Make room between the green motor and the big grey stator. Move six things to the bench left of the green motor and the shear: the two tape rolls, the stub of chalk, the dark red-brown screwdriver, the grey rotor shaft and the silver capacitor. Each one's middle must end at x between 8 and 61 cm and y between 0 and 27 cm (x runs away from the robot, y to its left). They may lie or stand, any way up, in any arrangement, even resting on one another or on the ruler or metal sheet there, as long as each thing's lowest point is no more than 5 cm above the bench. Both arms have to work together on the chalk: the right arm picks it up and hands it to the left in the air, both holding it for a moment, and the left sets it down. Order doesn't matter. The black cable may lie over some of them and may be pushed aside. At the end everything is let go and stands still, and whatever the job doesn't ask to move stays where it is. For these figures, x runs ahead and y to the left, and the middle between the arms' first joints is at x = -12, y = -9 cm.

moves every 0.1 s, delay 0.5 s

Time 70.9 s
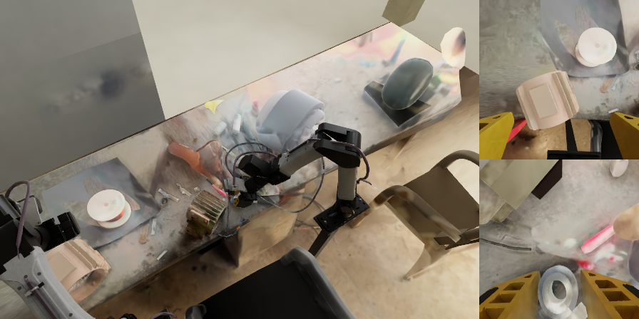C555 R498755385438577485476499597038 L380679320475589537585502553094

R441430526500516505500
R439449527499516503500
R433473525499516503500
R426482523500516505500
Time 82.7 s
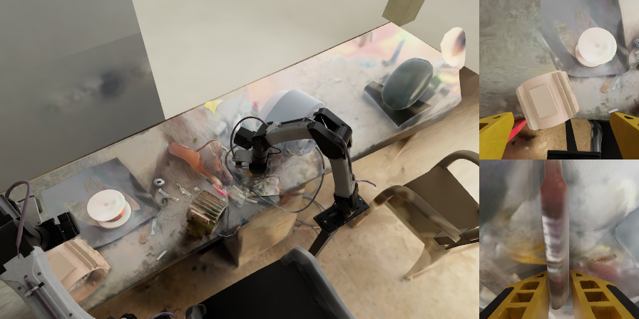C555 R520756421497599513514487598017 L380679320475589537585502553094

R495478499 L498508551513497496492
R491468501 L504516567516497492492
R484456500500502506500 L514521575518497487491
R478448499499504510500 L522522575518496483495
R472439493493510516500 L531521572518497481492
R467430487487514522500 L537520570517498479494
R460428482483519526500 L545521565516499477492
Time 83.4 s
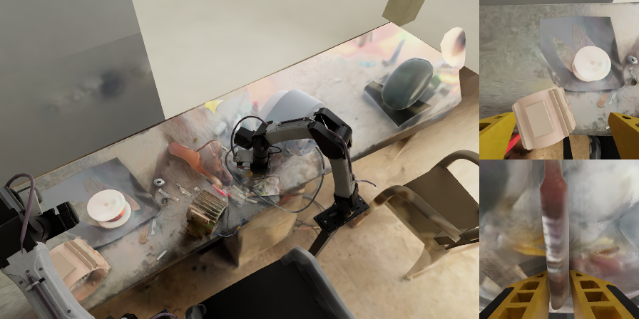C555 R522755420501599511514489598017 L378678331471584547585499553089

R457429479481522528500 L550522563515500476494
R454437479480524528500 L558523557514501474492
R452443478479525528500 L562523553512502473494
R447447477479525528500 L568524545510504471492
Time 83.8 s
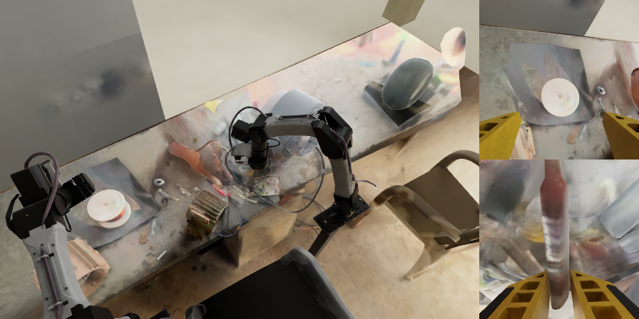C555 R519745419500600506518494598017 L382682356479573565583479551079

R443448475478525528500 L570524541509505471494
R442446471476523527500 L575524533507507470492
R442446466473521526500 L578524528506508470494
R445443462470518524500 L581524519503510469492
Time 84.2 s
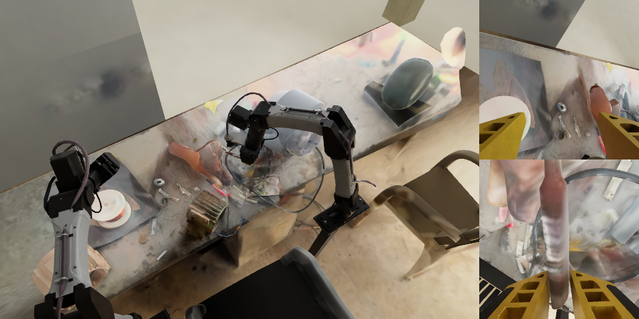C555 R508731415480598492536515592017 L397686378493559580578453541068

R449442460467516522500 L582525513501511469495
R460446462469511518500 L571523506499510473495
R469452465472508514500 L560522501497509477500
R479460472478504510500 L542518498496506483500
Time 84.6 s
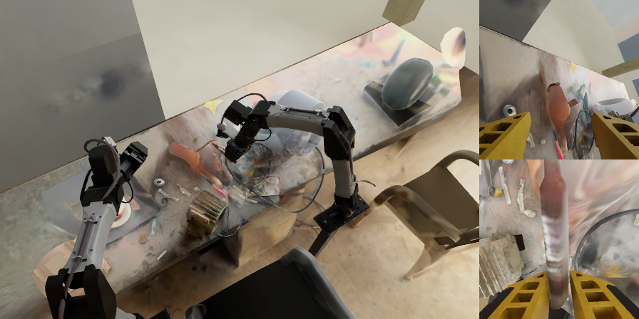C555 R491723411453587485551540576017 L420691393513544589565429526058

R485465477483502508500 L531515498496505487500
R491471483488500506500 L519513498497504492500
R493474488493499506500 L512512498497503495500
R495476490496498506500 L508512498497502498500
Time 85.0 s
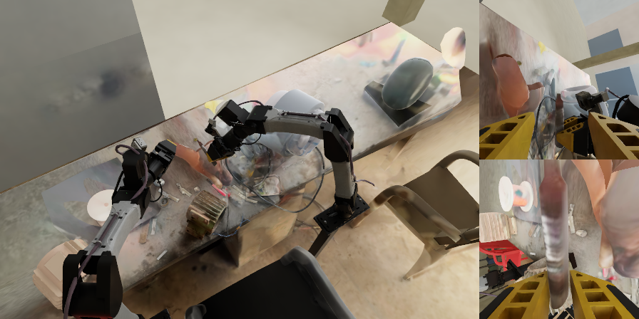C555 R475712402432569474551570550017 L446696399535530589544411513050

R495477491497497506500 L508511498497502499500
R495478491498497506500 L508511498497502499500
R495478491498497506500 L508511498497502499500
R496480493499497505500 L506510499498502499500
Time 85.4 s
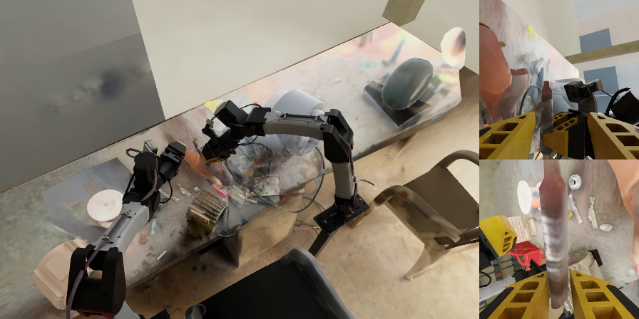C555 R472709399429564469551576540017 L452697399540526588535407512050

R498484495500498504500 L504507499
R499489498 L502503500
R501494499
R501495500
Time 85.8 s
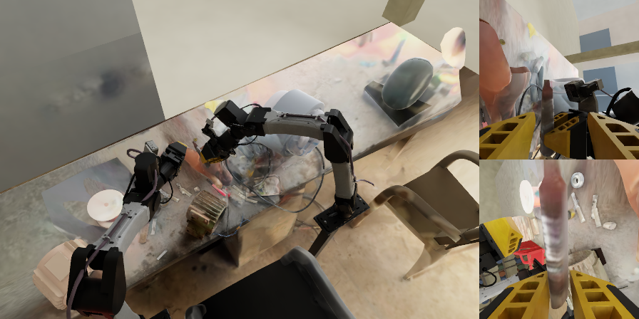C555 R471708398428562467550578538017 L453698399541527587534407513050

R501495500
R501495500
R501495500
R501495500
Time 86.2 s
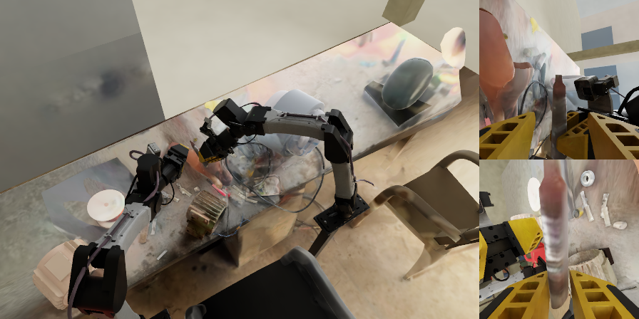C555 R470705396427560466547580538017 L454700399542528586534407514050

R501496500
R500498500
R500500500
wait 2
L503501507500500500494
L507503514500500500494
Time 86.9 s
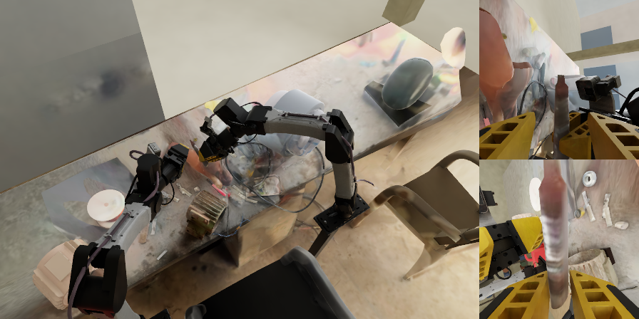C555 R471704396427559466546580538017 L454700399542528586534407514050

L509503521500499500491
L508495524502499500493
L505489523503498500500
L503488520503497500500
L500489514503497500500
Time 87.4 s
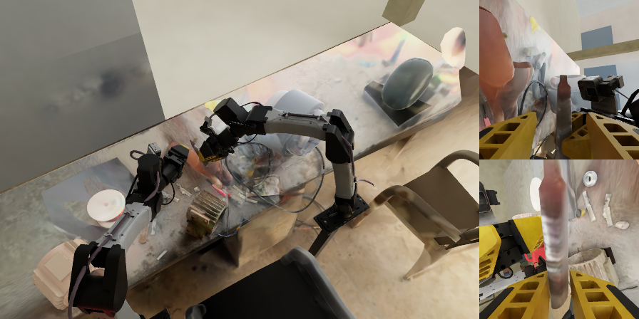C555 R471704396427559466546580538017 L454702399542529586534407515046

L500491513502497500500
L500492512502497500500
L501493513502497500500
L500493513502497500500
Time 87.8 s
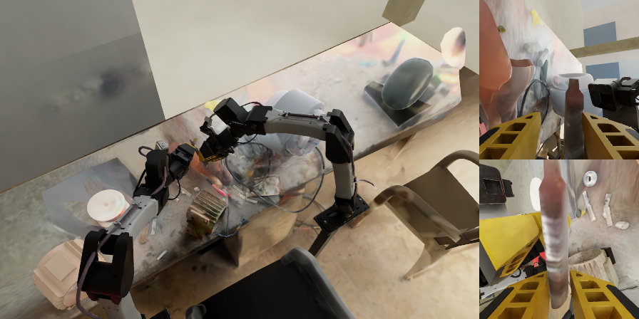C555 R471704396427559466546580538017 L458705405544530584534407516039

L498493513502497500500
L498492513502497501500
L497492510502497501500
L496491508502497501500
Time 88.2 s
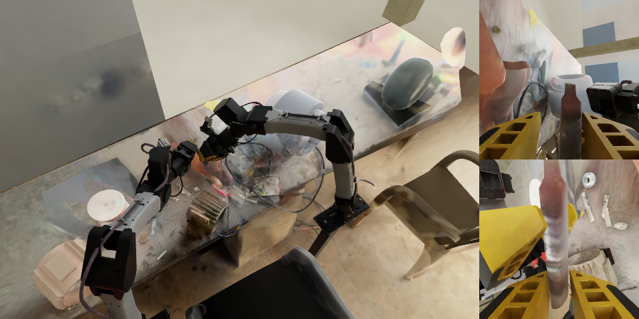C555 R471704397427559467547580539017 L460706408544530585534407515039

L496490506502497501500
L496491506502497501500
L496491506502497501500
L496491506502497501500
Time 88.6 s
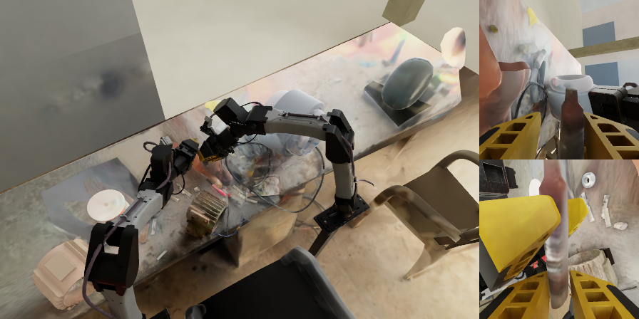C555 R471704397427559467547579538017 L461706410545530584533407515039

L496492505502497500494
L497495503501498500494
L498498501500499500488
L499499501500500500488
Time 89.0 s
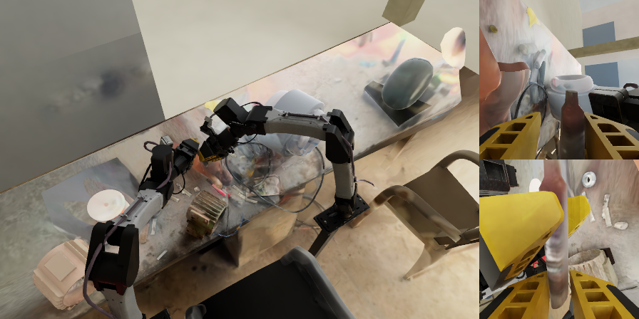C555 R471704396427559466547580538017 L461706410544530585533407515039

L500500500500500500488
L500500500500500500488
L500501499500500500489
L500501499500500500494
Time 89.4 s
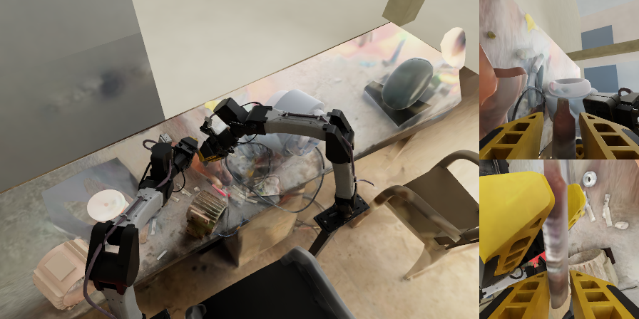C555 R471704396427559466547580538017 L460704412542528586534407514031

L500501499499500500494
L500501499499500500494
L500501500500500500504
hold
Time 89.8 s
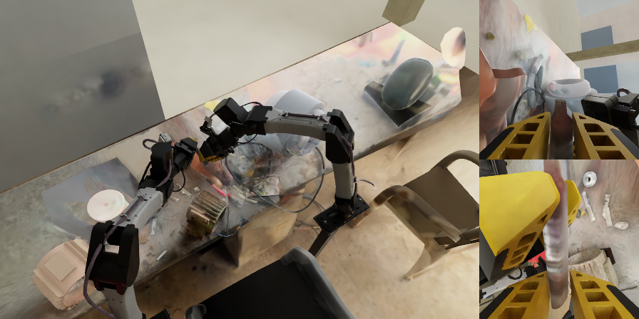C555 R471704396427559466546580538017 L460704412542528586534407514020

hold
R500501501500500500515
R500501500500500500515
R501501500499500500509
hold
R501502500
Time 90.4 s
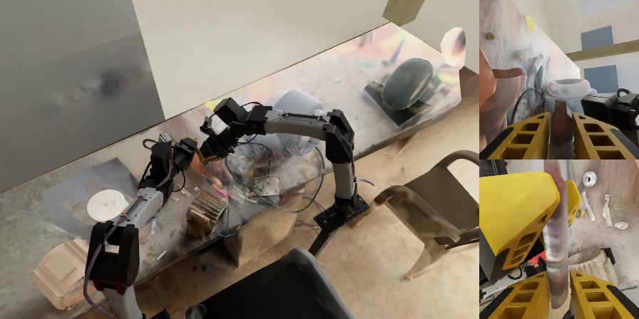C555 R471704396427559466546580538017 L460704412542528586534407514019

R501502501
R511494506
R520487511
R522487533504507496500 L488502502498499504500
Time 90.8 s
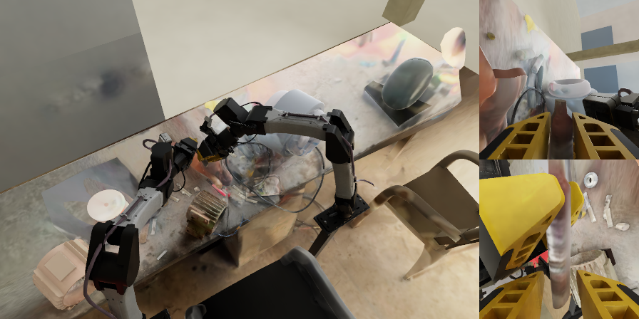C555 R470703396426558466546580539031 L460704412542528586534407514019

R519489558510514494500 L476504504496498508500
R506501577516520490505 L453502507495498516500
R496513586520523488505 L434493511497498521500
R494531591521526483505 L423489508497499524500
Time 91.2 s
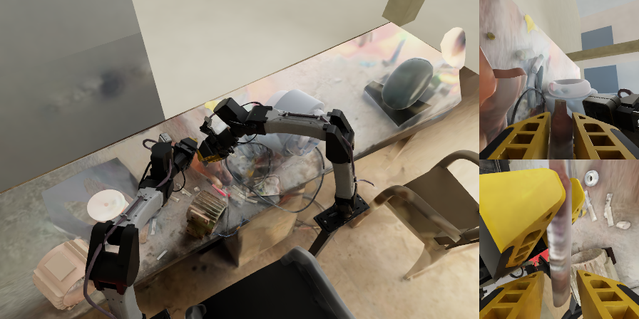C555 R471703396427559465546580538031 L460704412542528586534407514019

R500547594520528478500 L426489503496502525500
R510547597521529477500 L431493498494505525500
R516540598523529477500 L433496497493507525500
R524541592522529476506 L435507502491508526500
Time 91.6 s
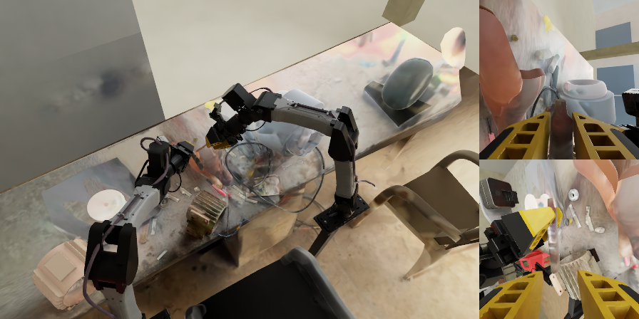C555 R477697410427565478555574538034 L452709411537542583541413526019

R528545587521529475506 L437517509490508527500
R533555573518528472505 L447532519490507527500
R536562564516528471500 L455544525489506528500
R537565551515528471500 L462552527489504528500
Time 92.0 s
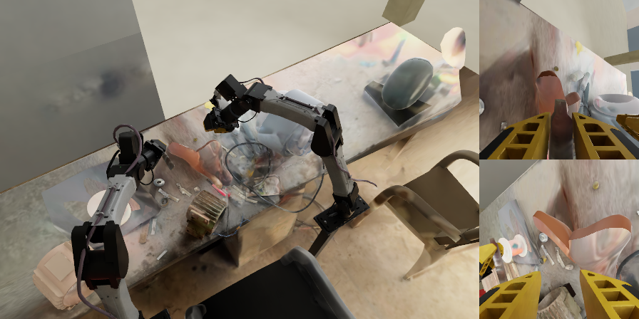C555 R476707434438579507575556534037 L426710410522560577559429539019

R538564544515528472500 L466555526489503528500
R536554535514524476500 L473546520490503524500
R532544529513521480500 L480535515492503521500
R526530522511516484500 L487519511495503516500
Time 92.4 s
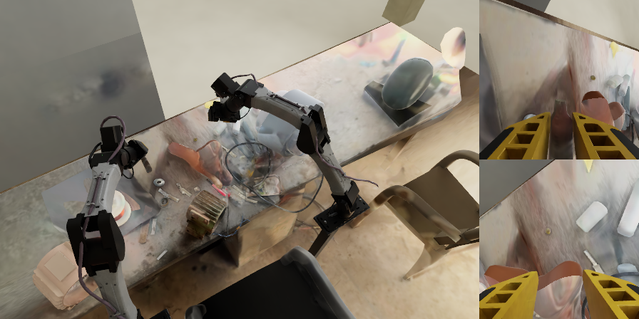C555 R481718455462586534592531523043 L408718414510575565576452544019

R521523519510513487500 L490508508498502512500
R516516515508510491500 L493499506499501508500
R512512511506507494500 L495495504500501505500
R510510509505506495500 L497493504501501503500
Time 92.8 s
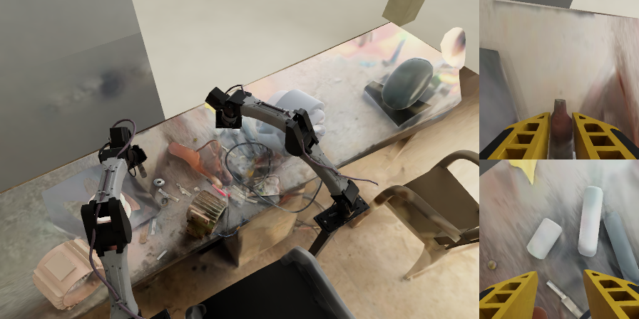C555 R490736465493588547600505505044 L399738421493584553586478546019

R509511508504505495500 L499494503
R509511507503505495500 L499495503
R508512507503504495500 L500495502
R507511506502504496500 L500496502
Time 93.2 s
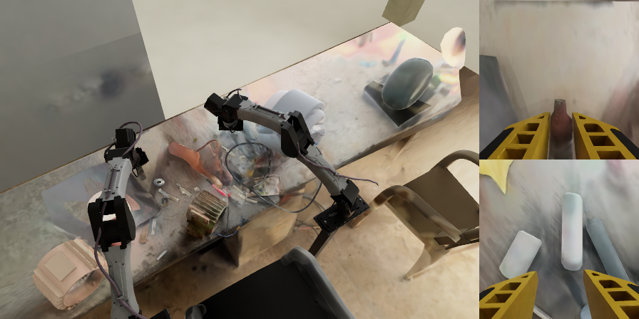C555 R494741468505585553600496497044 L397743423485586549588489546020

R506508504501503497500 L500498501
R503503502
R501499502
R500498501
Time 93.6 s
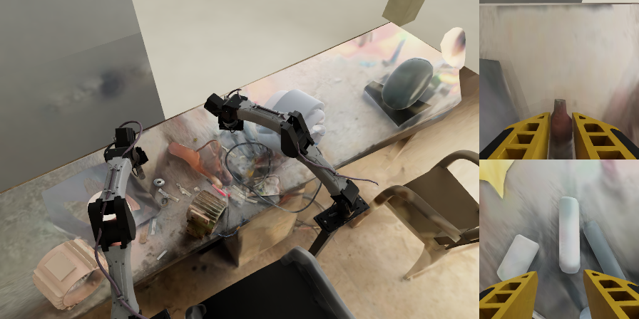C555 R495741469507584554600495494044 L396742423484585550589490545020

hold
hold
hold
hold
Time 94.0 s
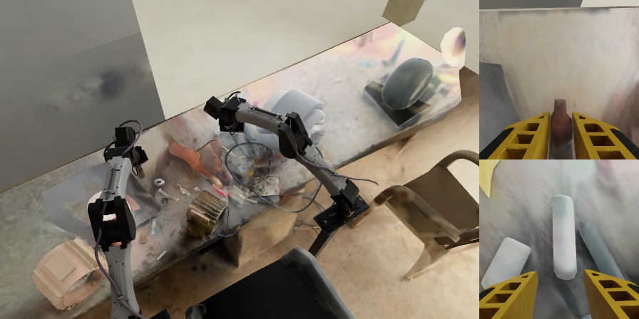C555 R496744470511583555599492492044 L396742424484585551589490545020

R502508500499500500506 L500504500499500500490
R504514501498500499506 L500507500
R505523502 L500512500498500500490
R507528503497500498500 L500514499497500500490
R509530503496500497500 L500513500
R509524502496500497500 L500508500
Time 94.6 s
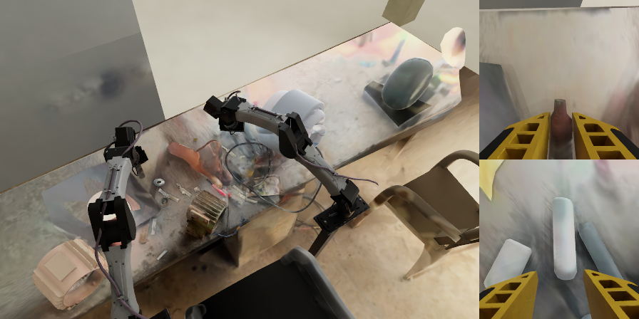C555 R496743470511582556599492491045 L396742424484585550589490545020

R508521502497500498500 L500507500498500500490
R506519502497500499500 L500507500
R506518501497499498500 L500509501498500501490
R506517501497499498500 L500509500
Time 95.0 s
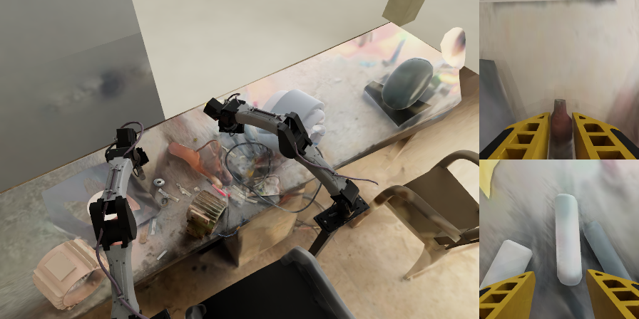C555 R496748471511582556599493491049 L396746423484586548589491545019

R507517501497499498500 L500509500
R507517500497499498500 L500508499498499500490
R507516500496499498500 L499507499
R506514499496499498500 L499507499
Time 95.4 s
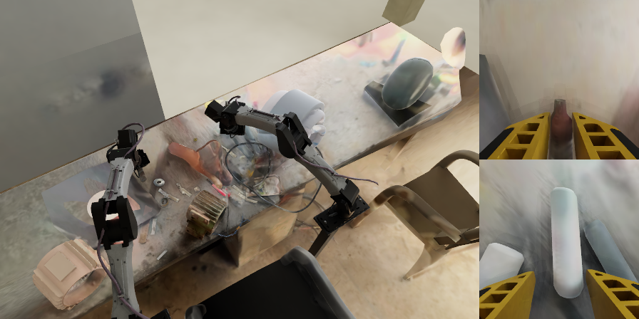C555 R496751472512582556599492490049 L396749423484587546589492545019

R506513499497499498500 L500506499
R505511499497498498500 L500502500
R505510499497498498500
R505510499497498498500
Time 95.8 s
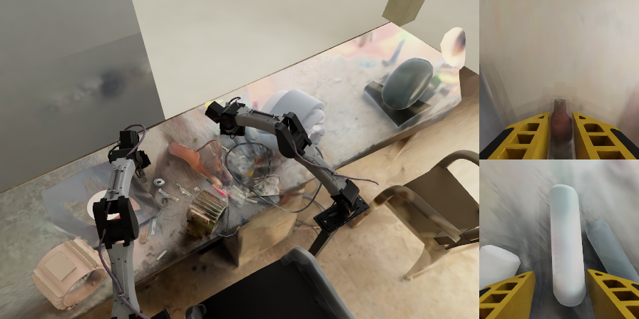C555 R496753472512582556599493490049 L396751423484588545589493545019

R505510499497499498500
R504508499497499499492 L499502500500500500515
R502506499498499500492 L499502500500500500515
R501504498498499500484 L500502500500500500511
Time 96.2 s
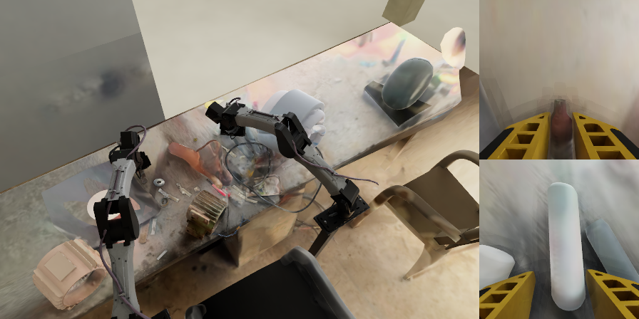C555 R497754472512582555599492490049 L396752423484588544589494545019

R502503497498499499484
R503503497498500499484 L499502499
R503503497498500499484 L500502499
R503503497498500499492 L500503498
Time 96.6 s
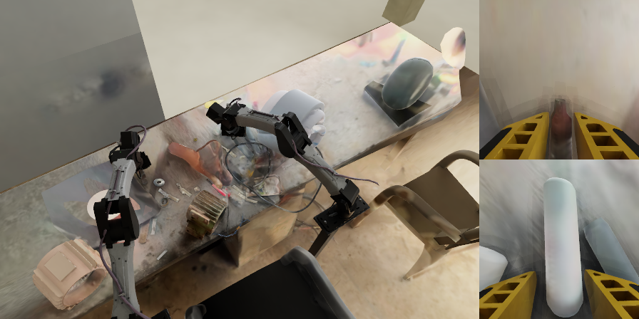C555 R498755473513583555599491490044 L396752423484588544589494545028

R503503497498500499492 L500503498
R502503497498500499492 L500503498
R502502498 L500502498
R501502498 L500503498
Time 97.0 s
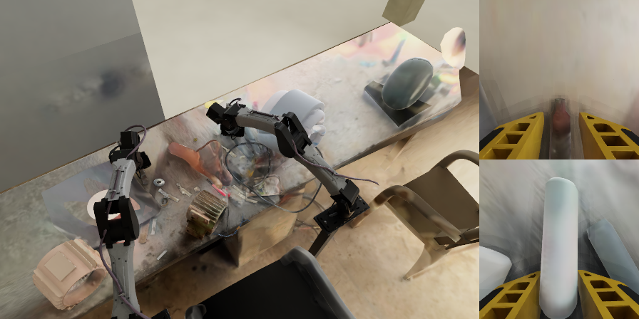C555 R497756473512583555599492491031 L396752424484588544589494545033

R501502498 L500501498
R502502498 L500500500
R502502499 L500498501
R502502499 L499497501
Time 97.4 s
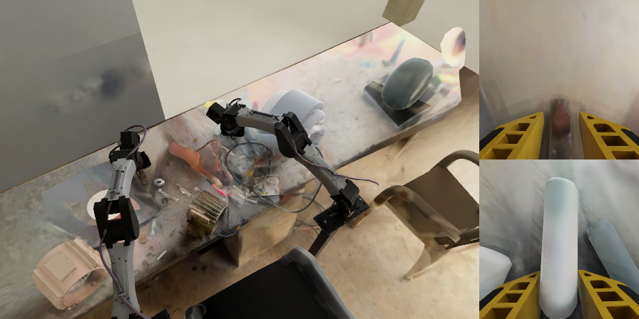C555 R497756473512583555599492491031 L396752424484588544589494545033

R502502499 L499497501
R502502499 L499497501
R502502498 L499497501
R502502499 L499497501
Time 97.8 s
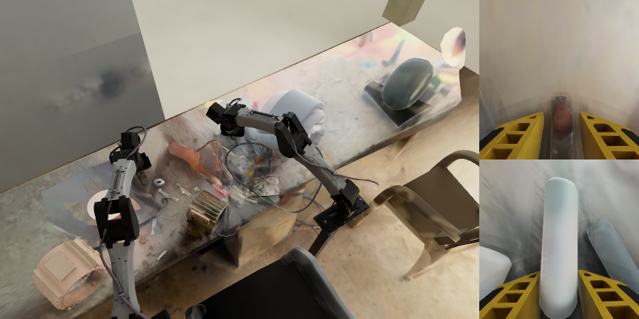C555 R497756473512583555599492491031 L396753423484589543589494545033

R502502499 L499497501
R502502499 L500497501
R502501499 L499497501
R502502499 L499497501
R502502499 L500497501
R502502499 L500497501
R502502499 L500498501
R502502499 L500498501
R501502499 L500498501
R502502499 L500498501
R502502499 L499498501
R502502499 L500498501
R502502499 L500498501
R501502498 L500498501
R501495498 L500492502501500500500
R501488497 L499486502503500500500
R499474495 L500474501505500500500
R495461495502500503490 L500465499506500499500
R484442495503497509490 L503446490506499492500
R475424493505494514490 L505430484508499486500
R460401488505486523490 L512423475507499478508
R449382483506479531490 L513425468506499472508
R442377468506473534490 L522433466505499468509
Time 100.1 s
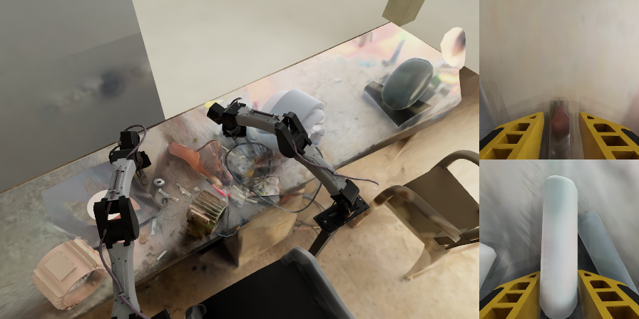C555 R501755470517585550599485492031 L396751424483587546589493545033

R443386452504469533490 L533439467505499465506
R446415434500468527490 L549446473505499463508
R448438422497467524490 L560449478505499462505
R453451414496468522490 L571457484504500462507
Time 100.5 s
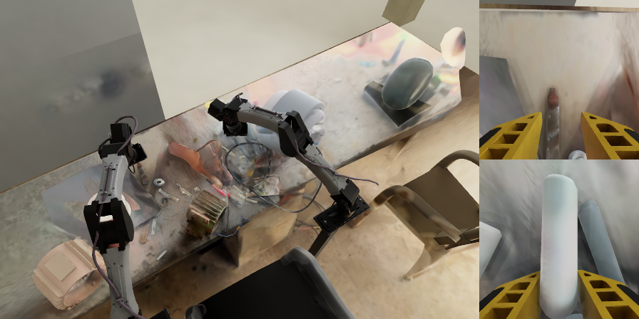C555 R499747466510589544599490498031 L398731420492586551587481545038

R458452410495469522490 L579463490504501463505
R467446408495470523490 L584468491502502463507
R472442408494470525490 L584472487499503463505
R481443419495474523490 L571476484496503467505
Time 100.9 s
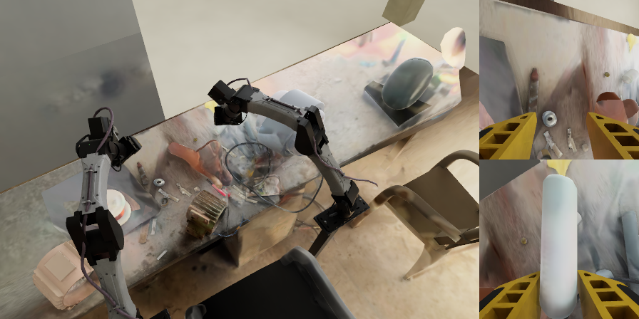C555 R484721453471586541595520525031 L403713411515581557576454546049

R486446431496477521490 L558479482495503472500
R491452449498483517490 L541483483495502479500
R492456462500487515490 L531487484495502483500
R493458476502492513490 L520490487496502488500
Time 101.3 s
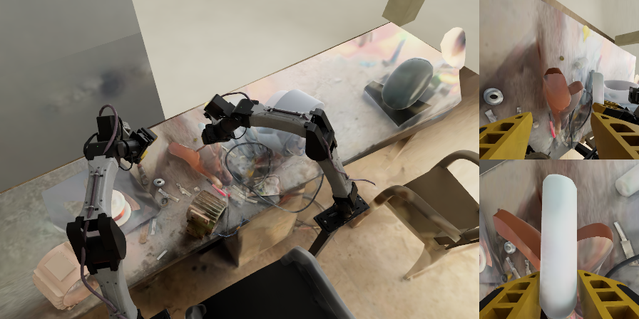C555 R473719427449584520579537549031 L425703411539567563557429541057

R493458484503495512490 L514493488497502492500
R493458490504497512490 L510495489498503495500
R493457491504497512490 L510495490499503496500
R493457491504498512490 L510494490499503496500
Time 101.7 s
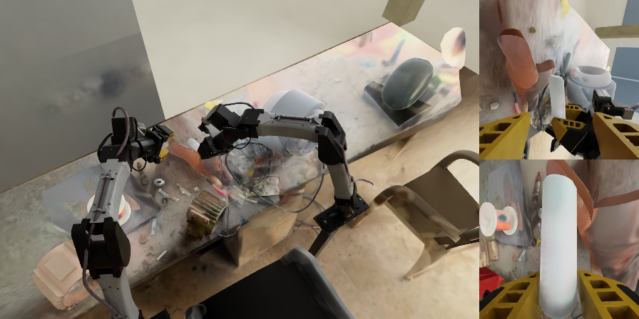C555 R470715408437578501563550560031 L440699409554557562540418541060

R492457492504498511490 L509495490499503496500
R494462493504498510490 L508495492499502497500
R495474497503499507490 L505496495
R495484501502500504490 L503499497
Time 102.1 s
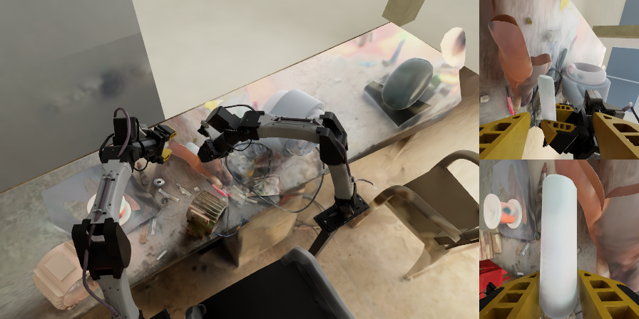C555 R470715405437577498560551561031 L443698408557556561535417543060

R496492502 L501502498
R497496501 L499502499
hold
R500504501
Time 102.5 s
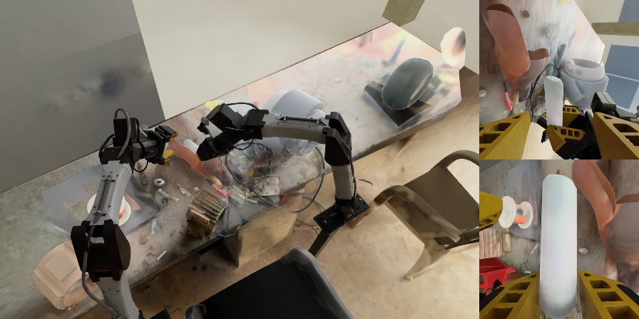C555 R469707403431573498555554563031 L444697407559554560534416543060

R500503501
R500503501
R500503502
R500504501
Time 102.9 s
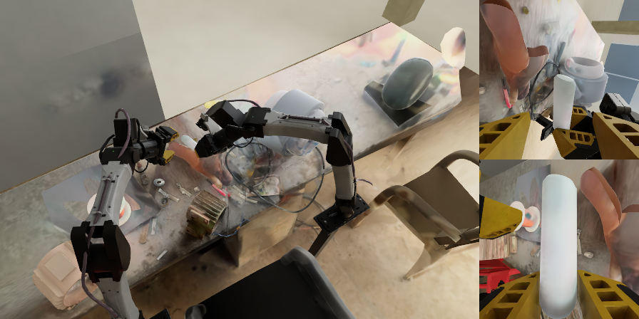C555 R468703403429570499553555564030 L445697406560554559533416543060

R500504501
R500504501
R500504500
R500504501
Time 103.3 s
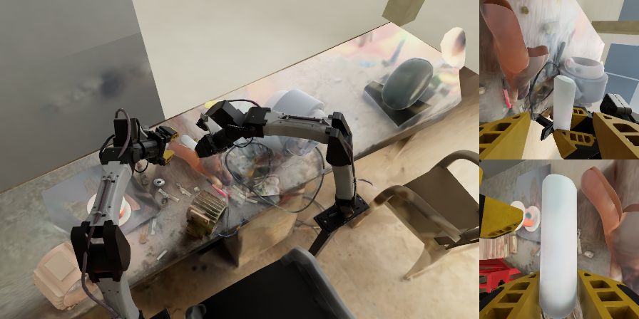C555 R468703402429570499553555564030 L445697406560554559533416543060

R500504501
R500504500
R500504501
R500503501
R500504500 L506503506501502501500
R500503500 L512507511501504501500
R500503500 L517512516501505501493
R500503500 L520522519500505501493
R500503500 L518531518497504501500
R500503500 L515530517497503501500
R500502500 L510521515
L508518513
L507518513
L507521514
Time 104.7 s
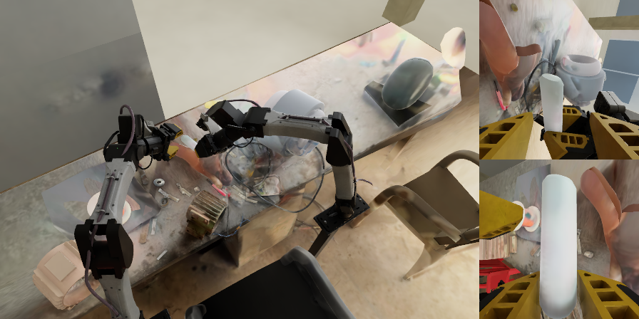C555 R468703403429570499553555564030 L449696409562553558535415540054

L507522515
L507522514
L506521514
L505519512
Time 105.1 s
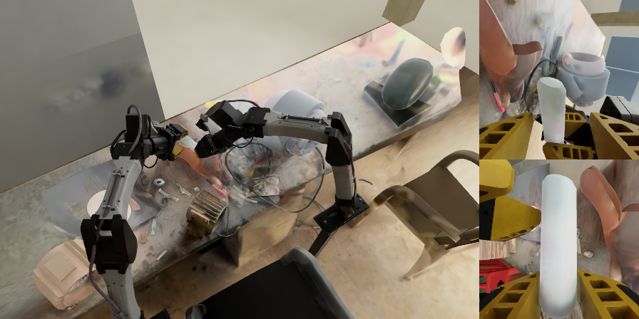C555 R468704403429571499554555564030 L452698411563553556536416540054

L503518511
L502518510
L501517510
L501518509
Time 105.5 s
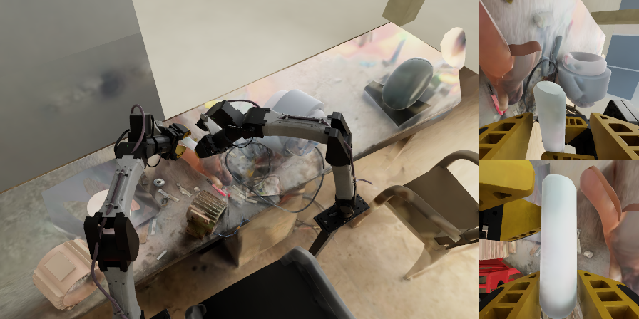C555 R468704403429571499554555564030 L454700412563553556537416539054

L501517506
L501510504499500500492
L501504502500500500492
L500501500500500500484
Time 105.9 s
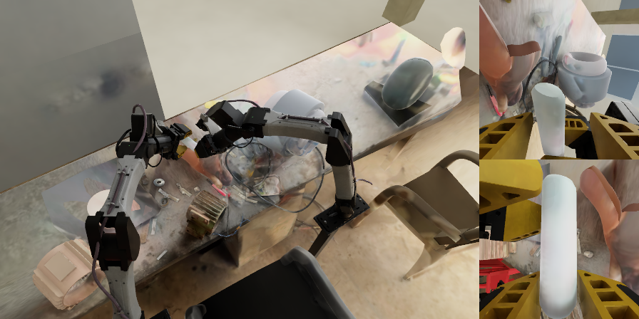C555 R468704403429571499554555564030 L455700413563553556537415539054

L500500500500500500484
L500500500500500500484
L500500499500500500484
L500499499500501500484
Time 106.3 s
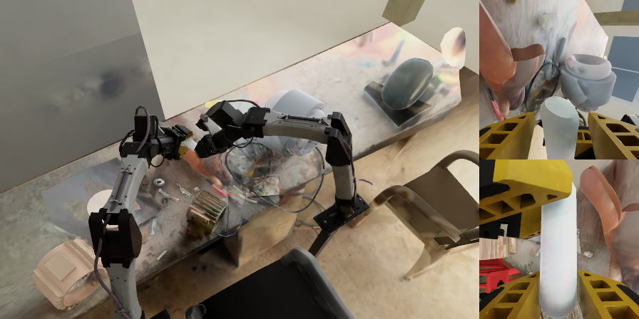C555 R468704403429571499554555564030 L455704415563554556537416540049

L501499499500501500492
L501499499500501500492
L501499499500501500492
hold
